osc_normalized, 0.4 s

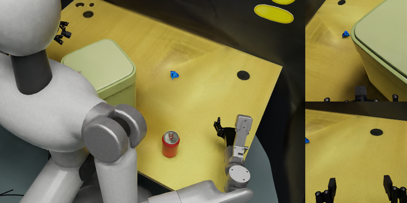R 357 -430 160, 89 35 -28, 36 -93 0, 71. L 318 216 313, 42 -73 -54, -90 -40 -16, 0. Camera -247 -454 1049, 51 28 -82, 49 -87 0

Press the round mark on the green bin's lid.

[0.000, 0.000, 0.000, 0.000, 0.000, 0.000, -1.00, -0.161, -0.218, 0.062, -0.022, 0.086, -0.270, 1.00]
